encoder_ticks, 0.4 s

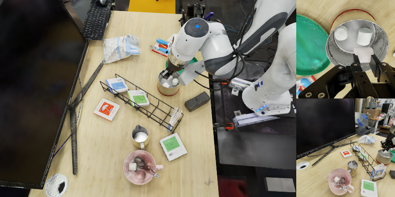R joints 8 -4 -14 -155 -25 161 62, 440 -45 118, 15 -15 -98, 71 71 0, 23. Camera 497 466 854, 3 -46 -89, -100 -8 0
2144,2004,1890,280,1765,3876,2754,23

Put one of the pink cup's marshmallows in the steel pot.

2127,2091,1879,305,1723,3928,2858,23
